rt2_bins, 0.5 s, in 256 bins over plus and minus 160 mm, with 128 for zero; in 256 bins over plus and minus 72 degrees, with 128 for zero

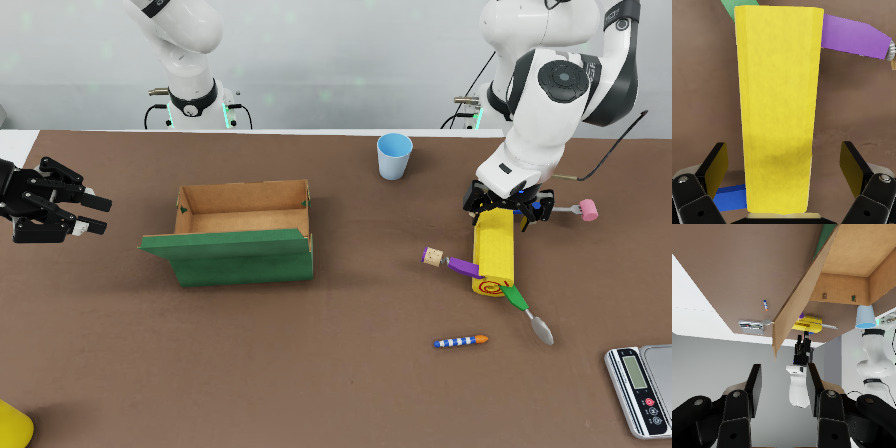R 627 -364 316, -6 85 -52, -99 -12 -8, 40. L 473 268 95, -1 -1 -100, -15 -99 1, 87. Camera 1064 -33 896, -59 -1 -81, -1 100 0

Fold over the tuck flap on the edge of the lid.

0 128 140 122 128 128 128 137 128 128 128 128 128 128 0
